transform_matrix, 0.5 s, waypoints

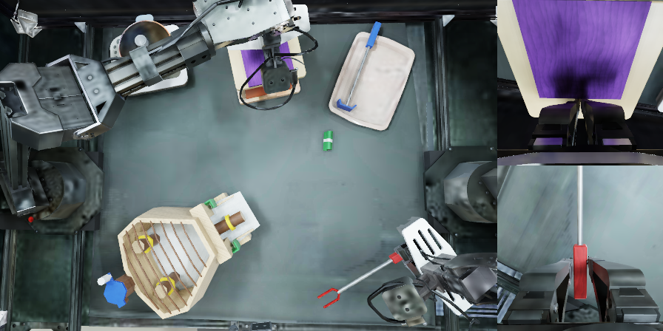R -121 -272 124, -8 13 -99, 86 51 0, 14. L 329 -1 125, 34 6 -94, -22 97 -2, 0. Camera -1 5 702, 9 3 -100, 0 -100 -3
right matrix: -0.504 0.859 -0.085 -0.121 0.849 0.511 0.135 -0.272 0.159 -0.004 -0.987 0.124; gripper: 0.014
left matrix: -0.913 -0.225 0.340 0.329 -0.216 0.974 0.063 -0.001 -0.346 -0.016 -0.938 0.125; gripper: 0.000

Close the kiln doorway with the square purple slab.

right matrix: -0.512 0.854 -0.087 -0.120 0.845 0.520 0.129 -0.272 0.155 -0.008 -0.988 0.123; gripper: 0.000
left matrix: -0.917 -0.222 0.332 0.300 -0.211 0.975 0.069 -0.009 -0.339 -0.007 -0.941 0.129
